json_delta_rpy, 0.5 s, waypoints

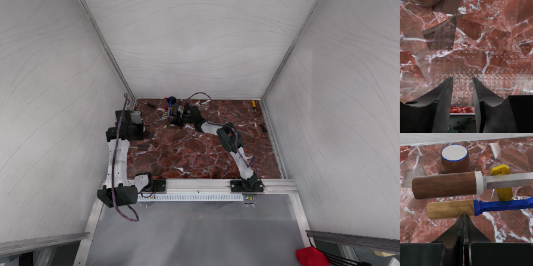R 402 188 135, 10 99 -10, 100 -10 -2, 0. L 235 335 229, 57 1 -82, 1 -100 0, 21. Camera -178 4 964, 51 -1 -86, 0 -100 1

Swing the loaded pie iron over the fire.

{"right": {"position": {"x": 31.0, "y": 49.1, "z": 3.2}, "rotation": {"roll": 0.6, "pitch": -0.3, "yaw": -16.3}}, "left": {"position": {"x": -0.3, "y": 0.0, "z": -0.2}, "grip": 0.23}}
